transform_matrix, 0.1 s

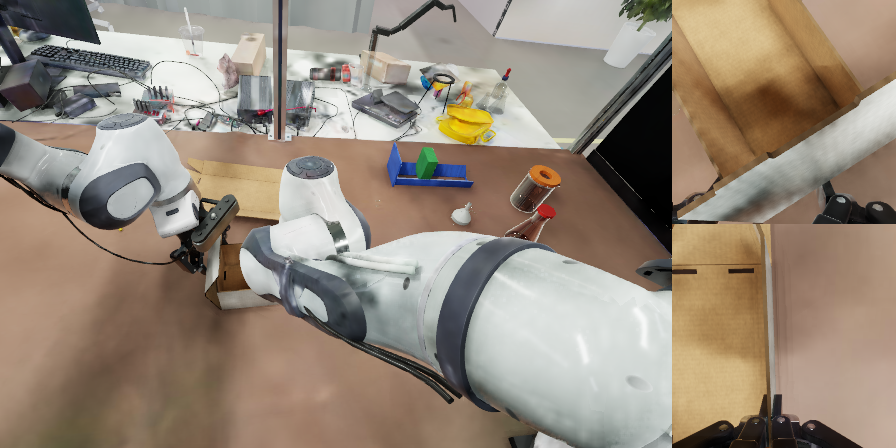R 355 -35 55, -3 0 -100, -100 -4 3, 4. L 436 150 61, -8 -25 -96, -88 47 -6, 71. Camera 3 2 717, 63 -16 -76, -9 -99 13
right matrix: 0.045 -0.998 -0.034 0.355 -0.999 -0.045 0.004 -0.035 -0.006 0.034 -0.999 0.055; gripper: 0.004
left matrix: -0.469 -0.880 -0.075 0.436 -0.844 0.472 -0.254 0.150 0.259 -0.055 -0.964 0.061; gripper: 0.071

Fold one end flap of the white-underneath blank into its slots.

right matrix: 0.011 -1.000 0.003 0.365 -1.000 -0.011 -0.003 -0.037 0.003 -0.003 -1.000 0.043; gripper: 0.000
left matrix: -0.423 -0.903 -0.082 0.436 -0.873 0.430 -0.232 0.148 0.244 -0.027 -0.969 0.063; gripper: 0.066
